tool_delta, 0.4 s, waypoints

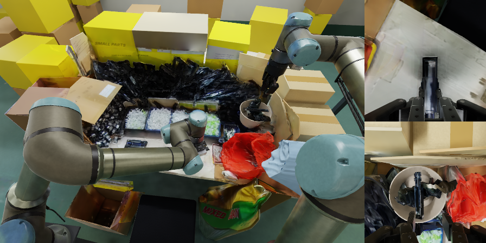R 384 531 622, 0 100 0, -10 0 -99, 44. L 59 834 462, -2 100 1, -93 -1 -36, 18. Camera 864, 0 77 64, 100 0 0

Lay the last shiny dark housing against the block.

R500500500500500500499 L499500489500500500483
